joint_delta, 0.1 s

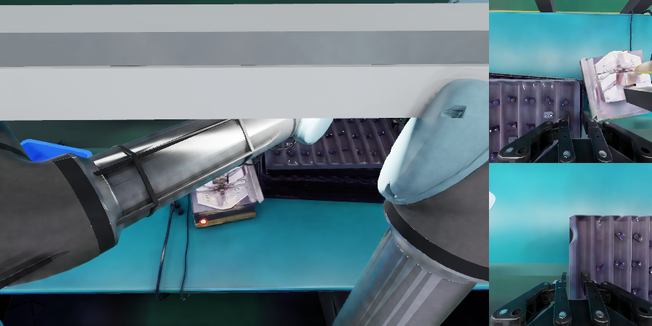R joints 63 -65 85 -109 -90 -27, 636 -479 160, 0 0 -100, -1 100 0, 30. L joints 43 -57 72 -105 -90 -48, 583 -124 160, 0 0 -100, -1 100 0, 29. Camera 74 -57 758, 59 -1 -81, -1 -100 0

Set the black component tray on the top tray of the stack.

R499492482524504498499 L499492482527500499501
